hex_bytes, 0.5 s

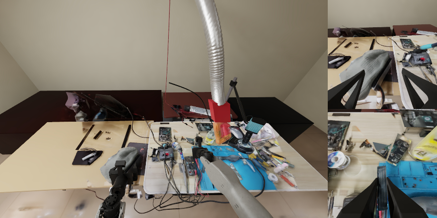R 247 761 453, -3 74 67, 100 0 4, 22. L -202 640 285, -5 40 92, 100 2 5, 89. Base. Camera 812, 1 63 78, 100 -1 0

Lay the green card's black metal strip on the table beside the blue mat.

9935E9A0881B77F834CC3800800800800800800026801800803
